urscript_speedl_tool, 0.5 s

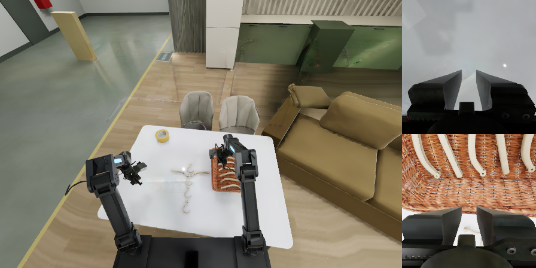R 107 944 583, -33 94 10, -8 8 -99, 20. L -421 933 431, 0 100 -2, -78 1 63, 21. Camera 1052, -1 75 66, 100 1 0

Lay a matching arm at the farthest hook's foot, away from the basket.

speedl(in_tool([0.134, -0.042, -0.015, 0.11, -0.19, 0.05]), a=5) # right
rq_move(196) # right
speedl(in_tool([0.000, 0.000, 0.000, 0.00, 0.00, 0.00]), a=5) # left
rq_move(191) # left
